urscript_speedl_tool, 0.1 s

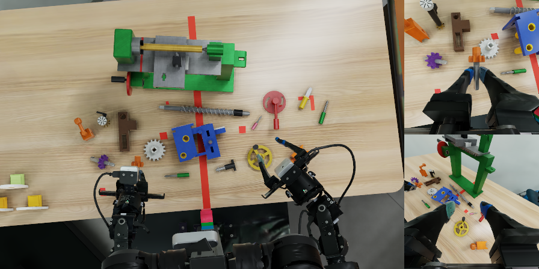R 156 1271 73, -59 35 73, 73 -15 66, 51. L -174 1427 15, 6 74 67, 100 -3 -6, 11. Camera 1470, 0 100 8, 100 0 0

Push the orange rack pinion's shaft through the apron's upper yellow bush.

speedl(in_tool([-0.005, -0.019, 0.017, 0.21, 0.07, -0.38]), a=5) # right
rq_move(172) # right
speedl(in_tool([0.055, 0.102, -0.013, -0.33, 0.03, 0.17]), a=5) # left
rq_move(255) # left
